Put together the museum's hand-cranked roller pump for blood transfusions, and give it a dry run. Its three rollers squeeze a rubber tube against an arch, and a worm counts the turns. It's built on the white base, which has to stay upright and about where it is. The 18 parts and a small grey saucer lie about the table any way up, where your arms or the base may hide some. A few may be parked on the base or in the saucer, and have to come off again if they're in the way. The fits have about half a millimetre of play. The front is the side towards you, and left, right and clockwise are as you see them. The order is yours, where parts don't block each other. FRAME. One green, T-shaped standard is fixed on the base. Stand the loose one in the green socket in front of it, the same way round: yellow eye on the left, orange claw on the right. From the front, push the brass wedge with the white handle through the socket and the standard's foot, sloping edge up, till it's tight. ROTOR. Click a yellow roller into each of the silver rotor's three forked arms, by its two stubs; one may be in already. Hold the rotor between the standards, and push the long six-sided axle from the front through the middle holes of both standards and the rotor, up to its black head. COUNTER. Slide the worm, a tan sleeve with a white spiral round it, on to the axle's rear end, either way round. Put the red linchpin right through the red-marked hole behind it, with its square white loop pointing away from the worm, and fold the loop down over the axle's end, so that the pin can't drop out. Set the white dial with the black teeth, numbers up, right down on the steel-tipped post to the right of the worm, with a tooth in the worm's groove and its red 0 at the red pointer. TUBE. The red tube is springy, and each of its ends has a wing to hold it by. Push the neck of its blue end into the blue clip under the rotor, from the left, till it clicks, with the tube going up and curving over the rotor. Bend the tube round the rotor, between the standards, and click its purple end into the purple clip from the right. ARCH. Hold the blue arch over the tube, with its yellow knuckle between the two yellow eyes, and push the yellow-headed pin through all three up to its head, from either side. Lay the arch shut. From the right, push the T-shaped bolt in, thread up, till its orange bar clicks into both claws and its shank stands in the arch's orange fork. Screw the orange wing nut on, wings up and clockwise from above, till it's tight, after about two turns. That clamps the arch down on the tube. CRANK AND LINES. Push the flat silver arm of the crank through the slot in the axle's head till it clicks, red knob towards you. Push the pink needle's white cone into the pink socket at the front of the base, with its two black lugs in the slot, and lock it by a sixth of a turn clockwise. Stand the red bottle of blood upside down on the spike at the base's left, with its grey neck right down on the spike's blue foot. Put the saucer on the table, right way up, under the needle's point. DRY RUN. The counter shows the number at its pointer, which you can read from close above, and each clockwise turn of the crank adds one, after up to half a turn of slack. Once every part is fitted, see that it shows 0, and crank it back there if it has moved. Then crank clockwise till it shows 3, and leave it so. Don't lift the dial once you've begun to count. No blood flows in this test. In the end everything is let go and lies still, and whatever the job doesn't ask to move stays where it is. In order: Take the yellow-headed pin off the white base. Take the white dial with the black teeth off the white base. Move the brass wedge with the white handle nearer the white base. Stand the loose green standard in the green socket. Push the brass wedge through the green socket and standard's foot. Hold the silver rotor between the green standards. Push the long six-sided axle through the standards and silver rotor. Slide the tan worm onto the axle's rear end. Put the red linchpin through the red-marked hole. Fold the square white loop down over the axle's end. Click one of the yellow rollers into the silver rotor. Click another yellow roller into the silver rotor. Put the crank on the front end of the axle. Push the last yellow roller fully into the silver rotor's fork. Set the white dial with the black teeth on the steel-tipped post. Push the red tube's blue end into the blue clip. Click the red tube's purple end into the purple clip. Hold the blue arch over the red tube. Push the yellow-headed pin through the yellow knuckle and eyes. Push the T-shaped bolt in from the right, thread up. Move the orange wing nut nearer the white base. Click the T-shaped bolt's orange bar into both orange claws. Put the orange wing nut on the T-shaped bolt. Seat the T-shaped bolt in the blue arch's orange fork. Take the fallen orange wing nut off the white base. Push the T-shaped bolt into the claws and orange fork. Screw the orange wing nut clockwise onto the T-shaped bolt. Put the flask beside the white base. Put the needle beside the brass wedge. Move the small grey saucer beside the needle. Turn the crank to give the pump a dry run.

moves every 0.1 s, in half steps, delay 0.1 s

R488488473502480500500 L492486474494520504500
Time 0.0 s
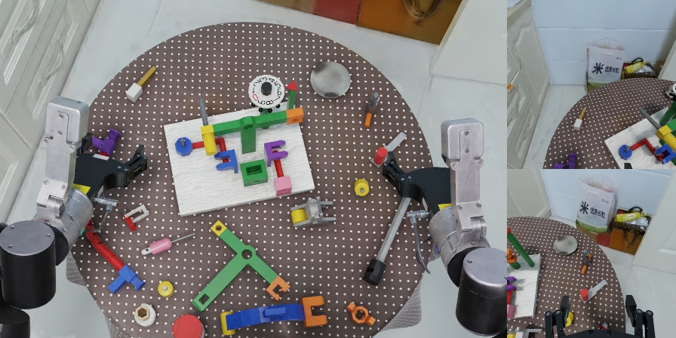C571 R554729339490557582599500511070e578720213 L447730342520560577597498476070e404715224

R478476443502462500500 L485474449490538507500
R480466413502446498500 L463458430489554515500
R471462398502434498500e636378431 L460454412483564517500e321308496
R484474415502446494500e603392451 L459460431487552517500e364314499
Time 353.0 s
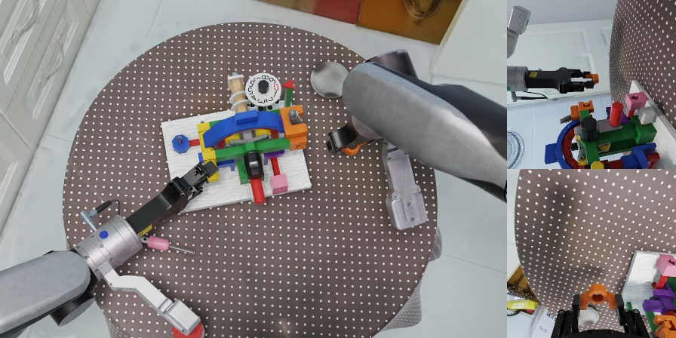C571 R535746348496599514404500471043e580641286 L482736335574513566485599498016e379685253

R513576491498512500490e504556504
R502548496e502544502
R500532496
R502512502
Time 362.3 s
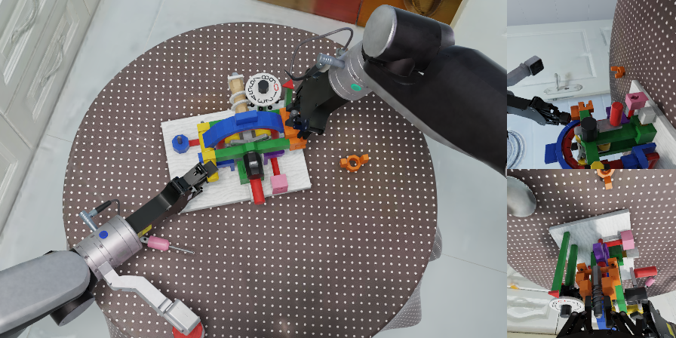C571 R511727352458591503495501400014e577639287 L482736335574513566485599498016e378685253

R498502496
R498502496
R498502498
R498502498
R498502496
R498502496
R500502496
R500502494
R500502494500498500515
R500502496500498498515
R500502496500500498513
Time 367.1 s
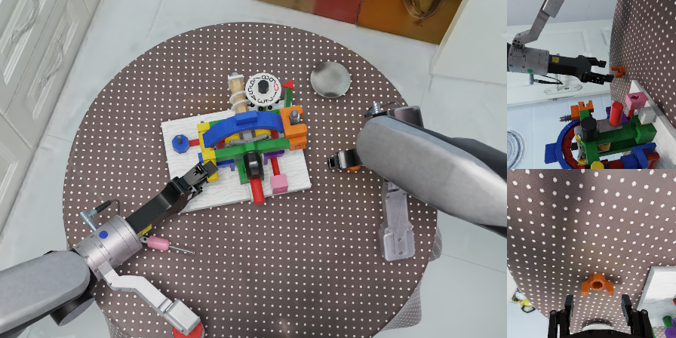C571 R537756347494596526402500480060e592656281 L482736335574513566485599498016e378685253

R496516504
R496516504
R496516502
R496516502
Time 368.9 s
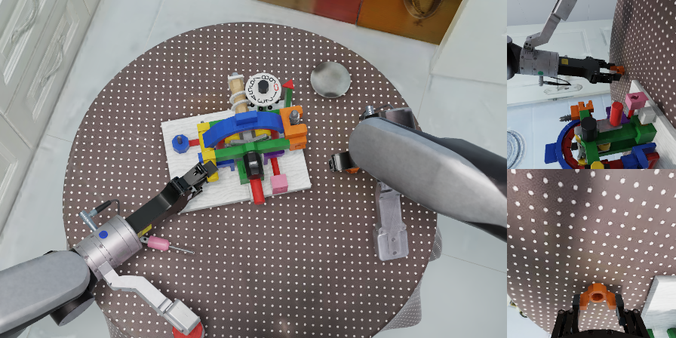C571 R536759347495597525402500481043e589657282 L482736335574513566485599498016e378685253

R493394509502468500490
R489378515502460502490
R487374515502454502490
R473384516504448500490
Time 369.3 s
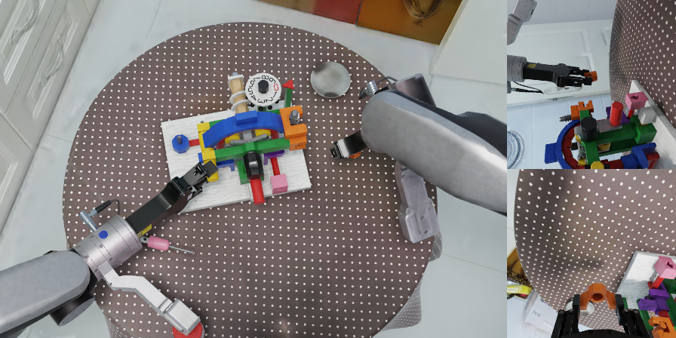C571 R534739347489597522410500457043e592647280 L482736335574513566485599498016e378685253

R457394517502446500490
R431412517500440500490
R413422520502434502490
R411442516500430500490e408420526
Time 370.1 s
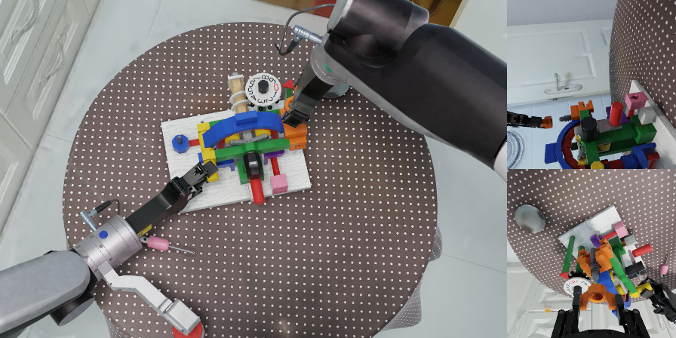C571 R511714352475597509467500406043e573629285 L482736335574513566485599498016e378685253

R500516500
R502508500
R502502502
hold
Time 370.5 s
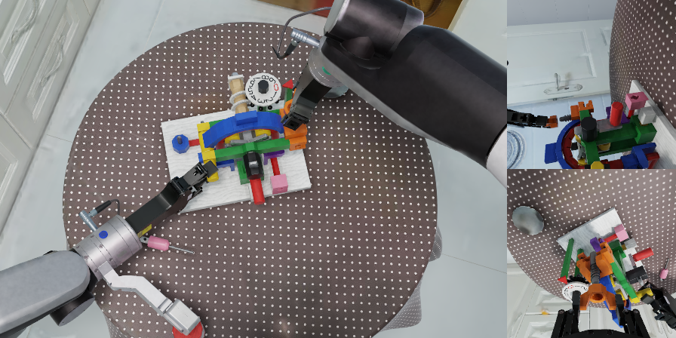C571 R511716352476597508468500405043e572630286 L482736335574513566485599498016e378685253

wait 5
R502504500
R506506500
R506506498
R504502500
hold
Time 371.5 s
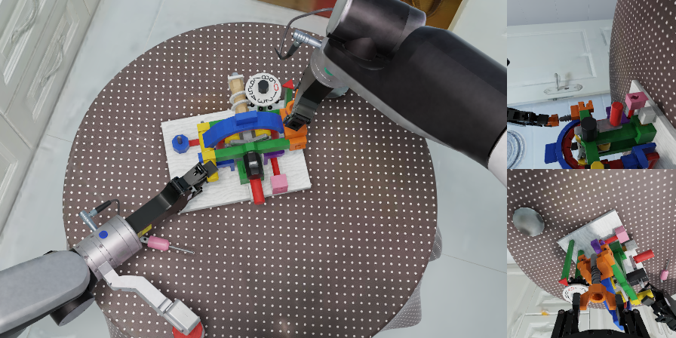C571 R511717352476597508469500405043e572630286 L482736335574513566485599498016e378685253

hold
R502502500
R502504500
R502506500
R500508500
R500508500
R500508500
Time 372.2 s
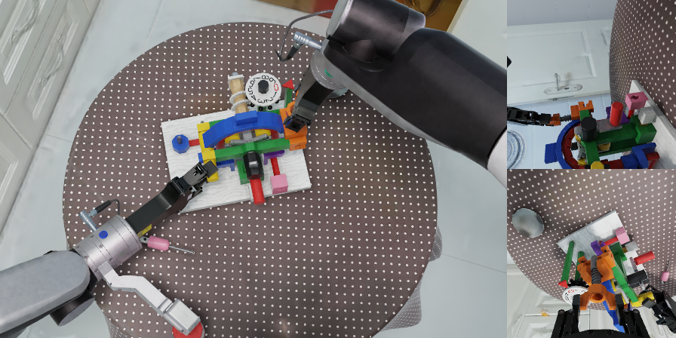C571 R512718352476597508468500405043e572631286 L482736335574513566485599498016e378685253

R500508500
R500508500
R500508500
R500508500
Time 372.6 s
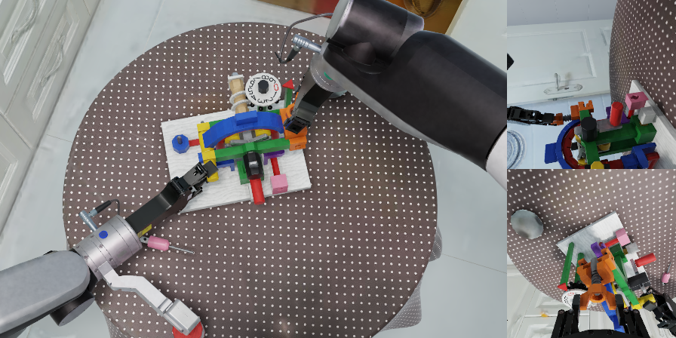C571 R512720352476597508468500405043e572632287 L482736335574513566485599498016e378685253

R500508500
R500506500
R500506500
R500506500
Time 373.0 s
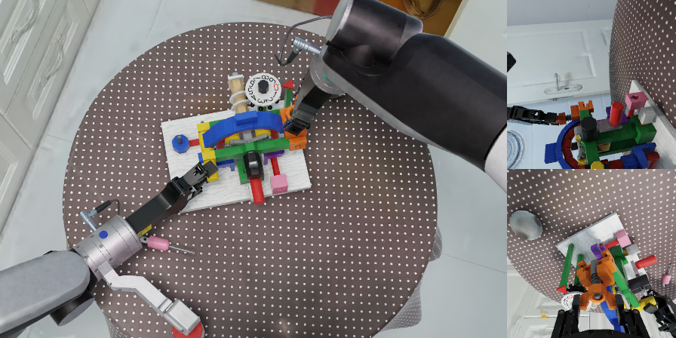C571 R512721352476597508469500405043e572632287 L482736335574513566485599498016e378685253

R500506500
R500500500
hold
R500498500
R502496498
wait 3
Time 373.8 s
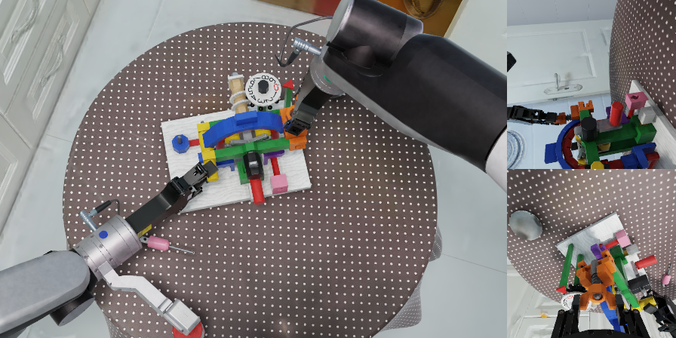C571 R512721352476597508469500405043e572632287 L482736335574513566485599498016e378685253

hold
R502498502
hold
R502500502500510498490
R502500502500518498490
R498500498500522500490
R498502498500528502490
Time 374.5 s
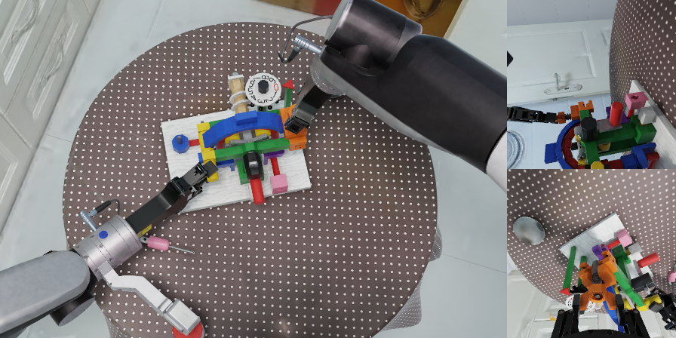C571 R512721352478597510460500408043e573633287 L482736335574513566485599498016e378685253

R498502498500532502490
R498502498500534502490e506504498
R498502498500534500490e500494498
R502500500500534498490
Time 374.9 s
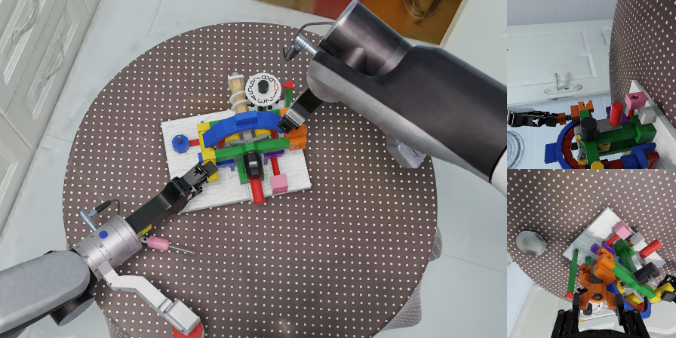C571 R512721352479597514441499419043e576635286 L482736335574513566485599498016e378685253

R496500498500532500490
R498502498500534500490
R500502498500534500490e482468497
R500500500500534500490e474458496
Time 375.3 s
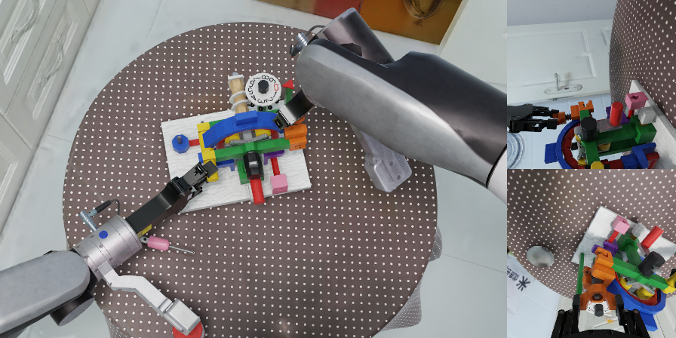C571 R512721352484597519420499440043e575634286 L482736335574513566485599498016e378685253

R504496504502534496490
R502498502502534496490
R498500500502534498490
R498500502502534498490
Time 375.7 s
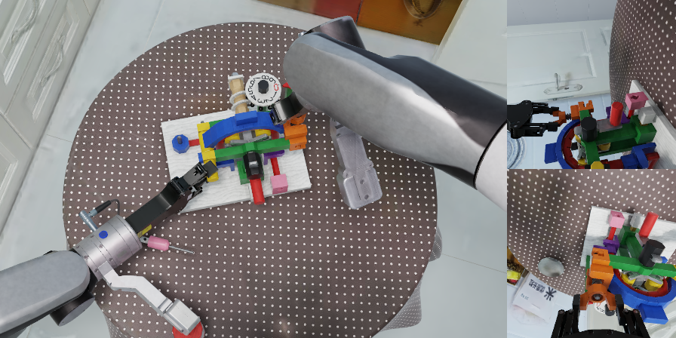C571 R512721352490597522407499463043e571628286 L482736335574513566485599498016e378685253

R500500502502532498490
R498500500502532498490
R498500500500534500490
R498500500500534500490e490508507
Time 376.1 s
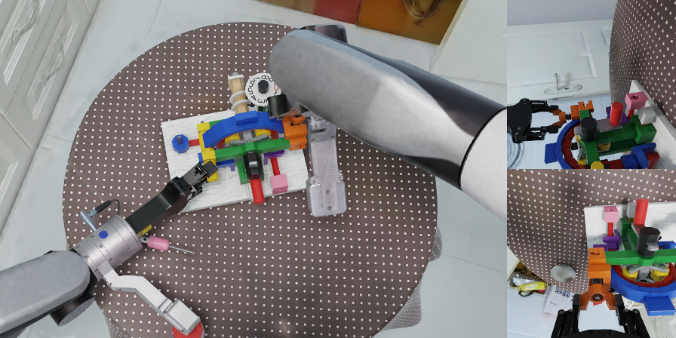C571 R512721352496597525401500487043e568627286 L482736335574513566485599498016e378685253

R500500502500536498490e490512507
R496502498500536500490
R494502500500534500490
R496502500500534500490
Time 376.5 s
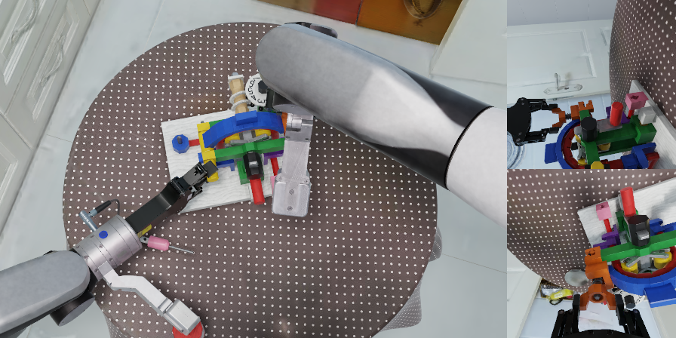C571 R512721352504597525401500514043e565628287 L482736335574513566485599498016e378685253

R496502500500534500490
R496502500500534500490
R496502500500534500490
R496502500500534500490
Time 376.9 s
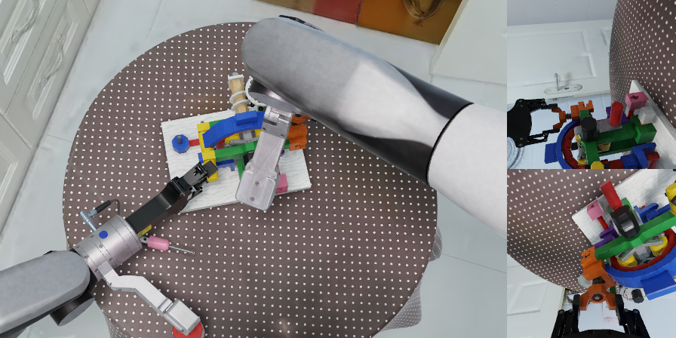C571 R512721352510597523408500539043e562629288 L482736335574513566485599498016e378685253

R496502500500534500490e470496502
R496502500500534500490e468496502
R498502500502534496490
R498502500502536496490
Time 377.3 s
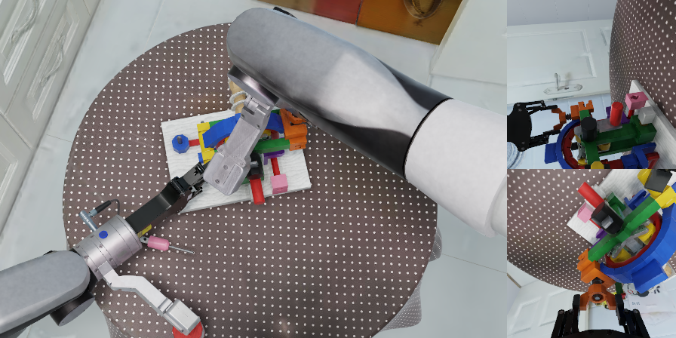C571 R512721352515597520421500561043e557629289 L482736335574513566485599498016e378685253

R496504500500534498490
R496504500500534498490
R494504498502536496490
R492504499502534496490
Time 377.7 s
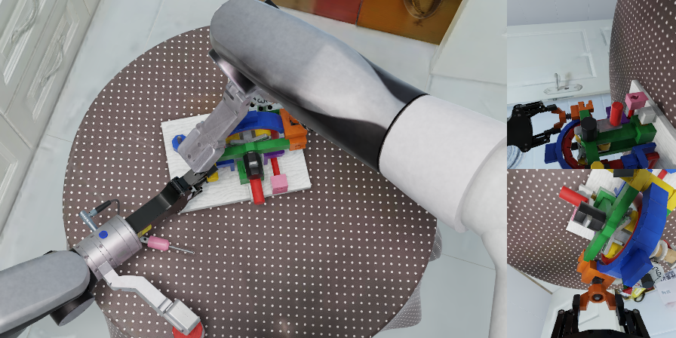C571 R512721352522596516440501580043e552631290 L482736335574513566485599498016e378685253

R494504498500526498490
R498504500500518500490
R498504500500508500490
R498504500
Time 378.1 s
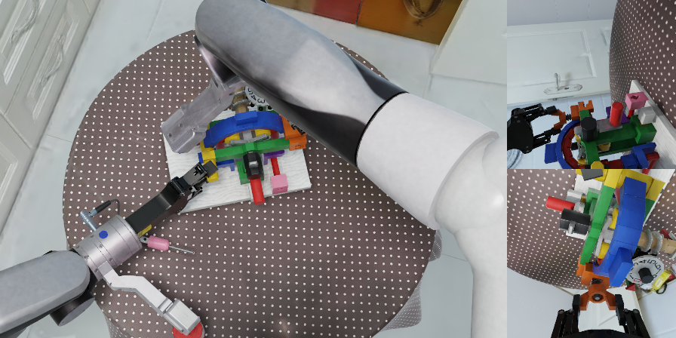C571 R511721352525596512454501589043e547632290 L482736335574513566485599498016e378685253

R498504498
R500504498
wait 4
R498506500
R496508500
R496508498
R498508498
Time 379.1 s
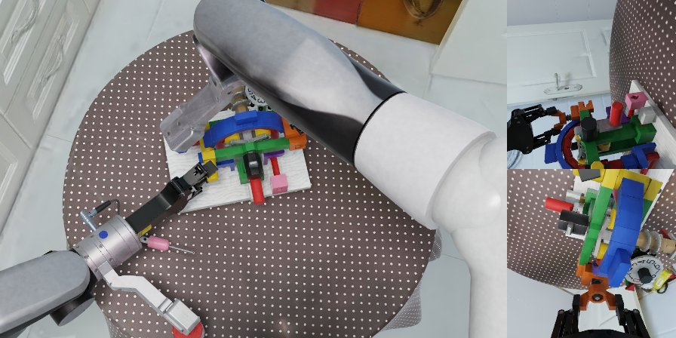C571 R511721352525596512454501589043e547633290 L482736335574513566485599498016e378685253

R498508498
R498506498
R498506498
R498508498
R498508498
R498506498
R500502498500500502490
R504496500498500506490
R504494500498492506490
R502494500500484502490
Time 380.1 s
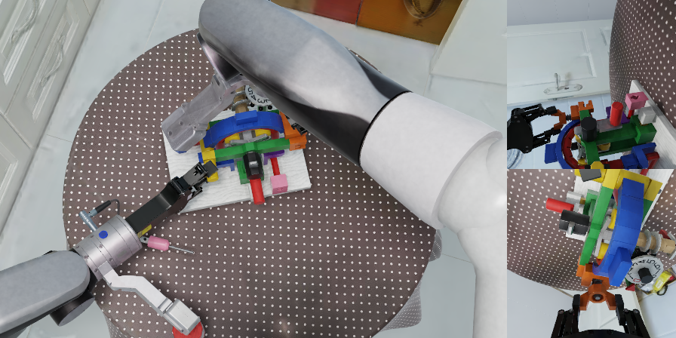C571 R511721352523597512453500588043e549632290 L482736335574513566485599498016e378685253

R498494500500466500490
R500496500500450500490
R502496500500446500490
R504496500500446500490
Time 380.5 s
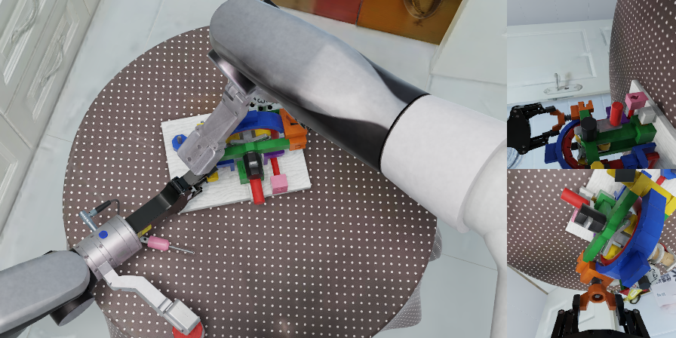C571 R511720352519597517430501572043e553630289 L482736335574513566485599498016e378685253

R504498500500448500490
R504498500500448500490
R504498500500446500490
R504498500500446502490
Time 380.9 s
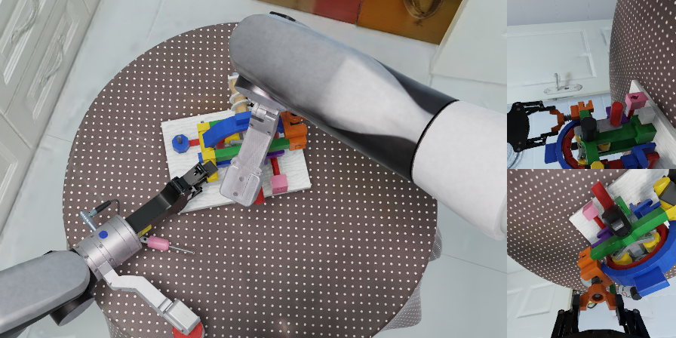C571 R511720352510597523408501539043e559627288 L482736335574513566485599497016e378685253

R504498500500448502490
R504500500500448500490
R504500500500448500490
R504500500500448500490
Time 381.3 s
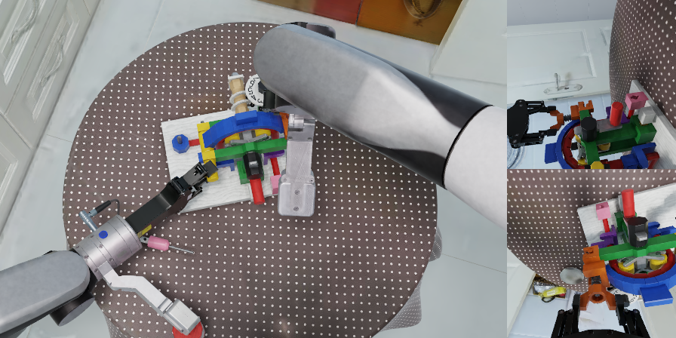C571 R511720352500597525400500499043e565626286 L482736335574513566485599498016e378685253

R504500500500448500490e534520500
R502500500500446500490e536526500
R498504498498446502490
R500502498498448502490
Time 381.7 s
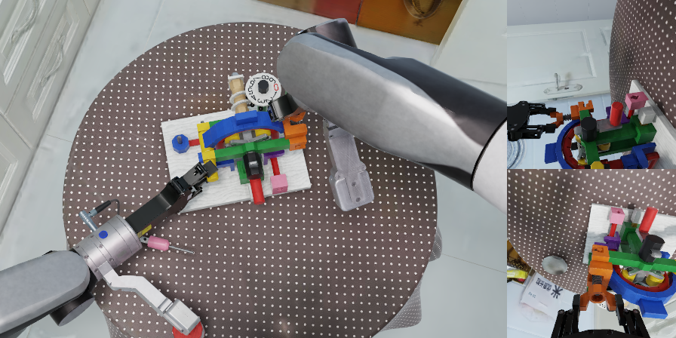C571 R512720352491597524409501459043e571629286 L482736335574513566485599497016e378685253

R500502498498450502490
R500504500498448502490
R500506500498448502490e498498500
R502506498498446500490e482476499
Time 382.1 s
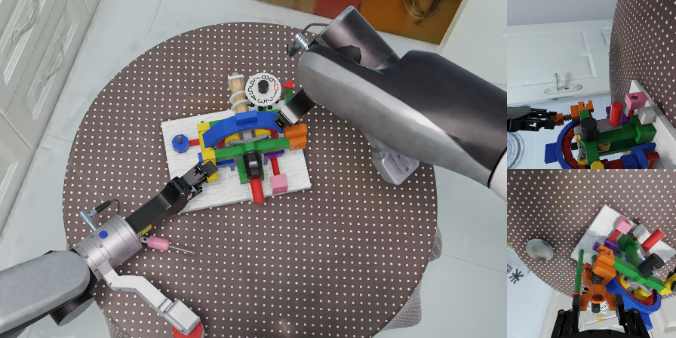C571 R512720352481597518431500428043e575633286 L482736335574513566485599497016e378685253

R506504500500466496490
R504504500500492496490
hold
hold
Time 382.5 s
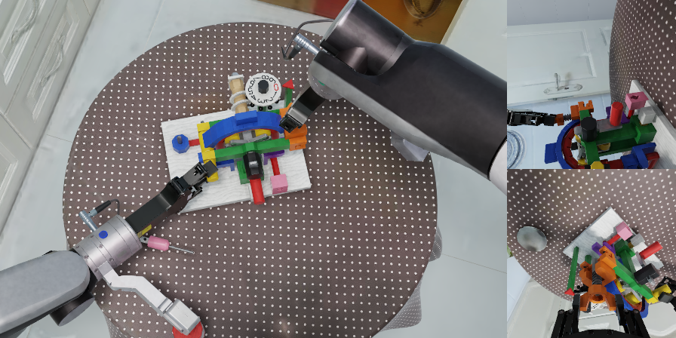C571 R512720352479597514446500416043e574631286 L482736335574513566485599498016e378685253

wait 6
R502506498
R504510498
R504512498
R500500500
hold
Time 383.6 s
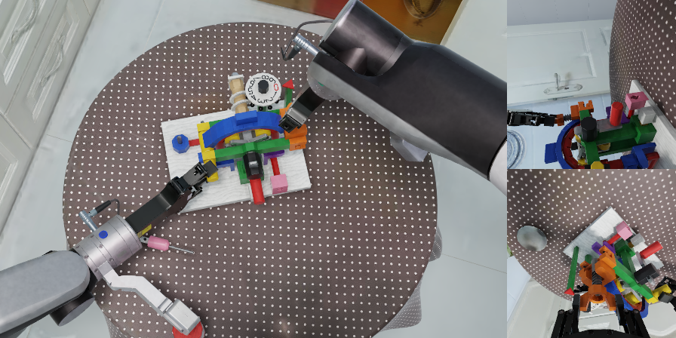C571 R512720352479597514446501416043e574631286 L482736335574513566485599498016e378685253

R500500500
hold
hold
R502498496
R504498494500500502490
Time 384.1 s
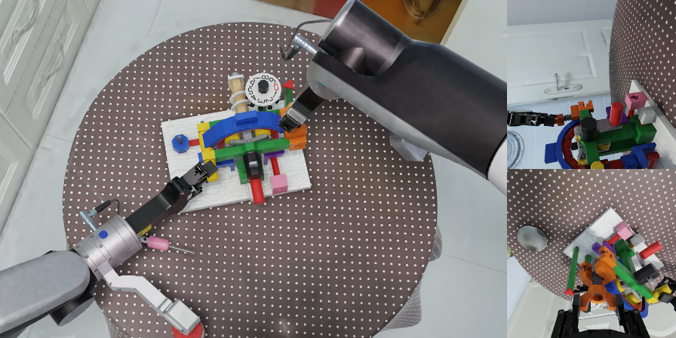C571 R512720352479597514446501416043e573631286 L482736335574513566485599498016e378685253

R504496498500484502490
R502496502500468502490e486482499
R502496504500462500490e480486501
R502496504500460498490
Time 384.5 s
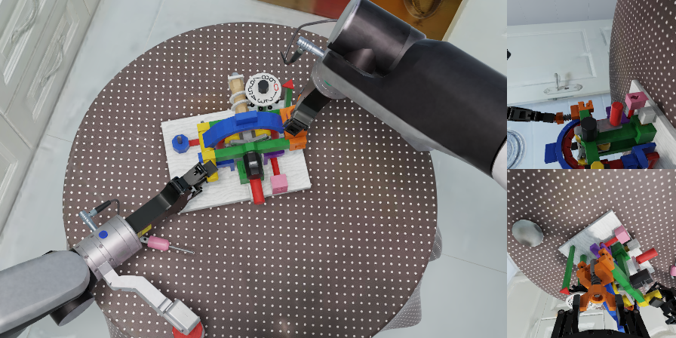C571 R512720351476597511456499410043e573629285 L482736335574513566485599498016e378685253

R500498504500458500490
R500498504502458500490
R500500504502460500490
R498502502500462500490e493520511
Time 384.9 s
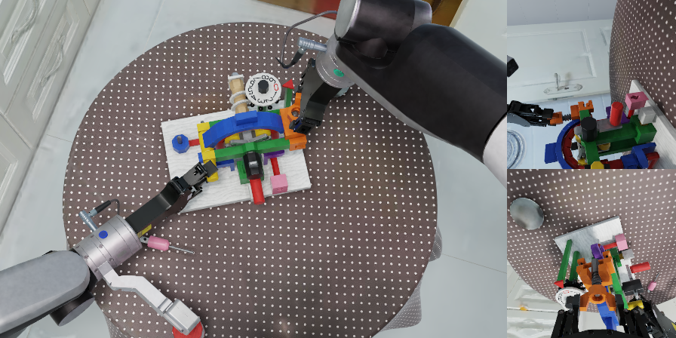C571 R513719351474597503489500401043e569629286 L482736335574513566485599498016e378685253

R500504502500472500490e497524510
R494504500498480502490
R498504500500490502490
R496506500
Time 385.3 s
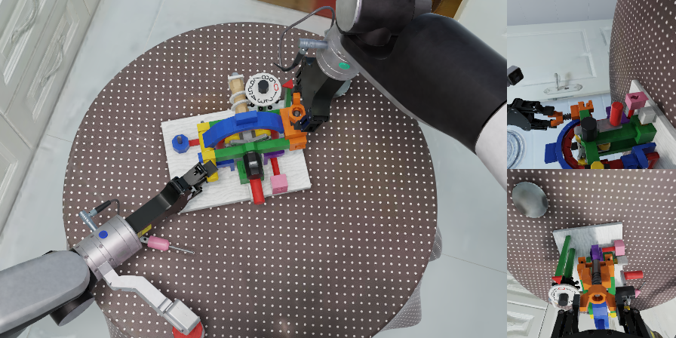C571 R513720352475597498508500400043e568631288 L482736335574513566485599498016e378685253

R498506498
R500504500
R500504500
R500506500
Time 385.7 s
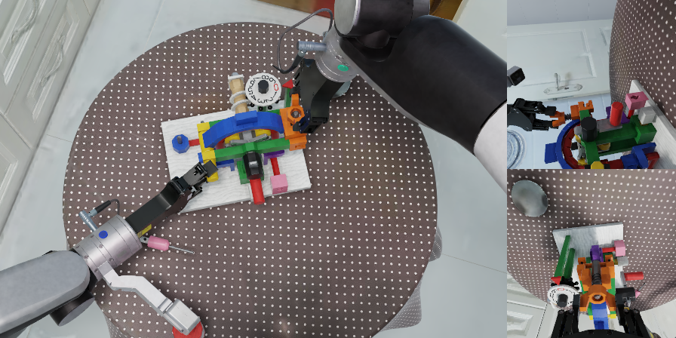C571 R512721352474597498509500400043e568632288 L482736335574513566485599498016e378685253

R500506500
R500506500
R500504500e504512504
R500504500e504512502
